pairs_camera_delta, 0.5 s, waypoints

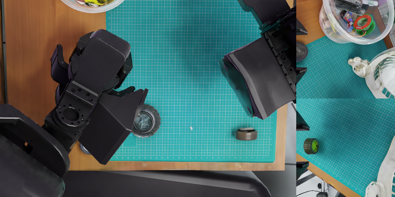R 186 -49 652, 5 0 100, 88 -48 -4, 52. L -66 -80 675, 22 -62 75, 86 49 15, 57. Camera 712, 2 12 -99

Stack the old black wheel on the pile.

R: position x=+0 y=+0 z=+0 grip=+1 | L: position x=-1 y=+0 z=+10 rotation rx=-0.3 ry=-0.2 rz=+0.2 grip=-31
